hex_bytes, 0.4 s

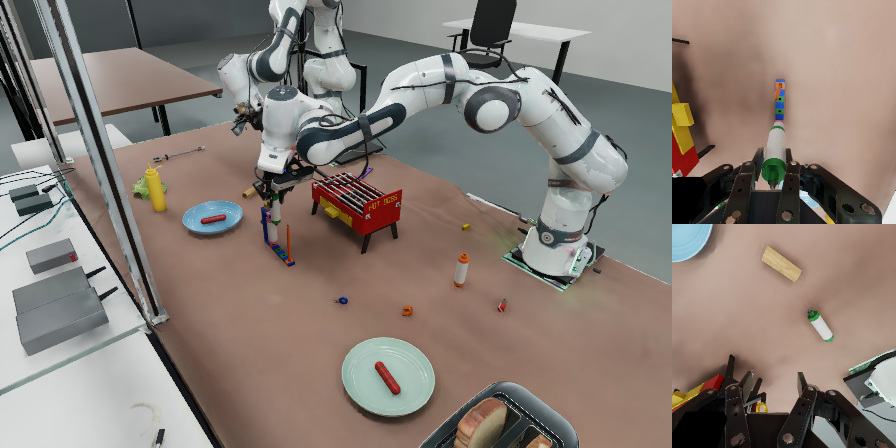R -201 623 1427, 43 90 6, -3 -5 100, 59. L -178 618 1065, -15 96 23, -80 2 -61, 28. Camera 806, 0 55 84, 100 0 0

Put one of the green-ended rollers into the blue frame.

91B9E599573A8F64EA4E986280698D8057F37F5FFA
